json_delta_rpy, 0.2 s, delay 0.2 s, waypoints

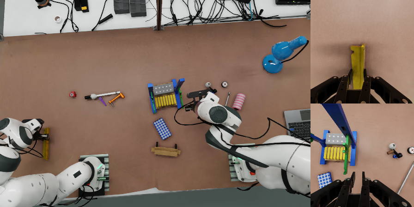R 354 -161 206, 25 4 -97, 15 -99 0, 22. L 209 839 16, -26 0 -97, -2 -100 0, 33. Camera 237 72 1203, 14 -1 -99, -7 -100 0

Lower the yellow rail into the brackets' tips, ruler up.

{"right": {"position": {"x": 0.0, "y": -0.1, "z": -0.2}, "rotation": {"roll": -0.1, "pitch": -0.2, "yaw": -0.1}}, "left": {"position": {"x": 0.1, "y": -0.8, "z": 2.2}, "rotation": {"roll": -0.2, "pitch": -0.2, "yaw": -0.2}, "grip": 0.00}}
